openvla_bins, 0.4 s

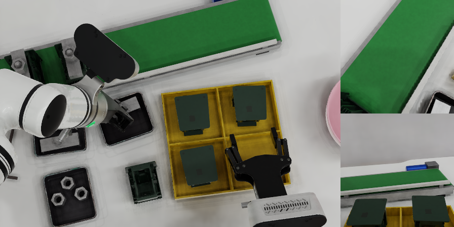R 137 45 911, -14 -74 65, 99 -16 3, 61. L -88 -9 945, 20 0 98, 74 65 -15, 9. Camera 950, 0 -24 -97

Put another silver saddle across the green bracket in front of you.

128 128 128 128 128 128 255 128 127 119 128 128 128 0
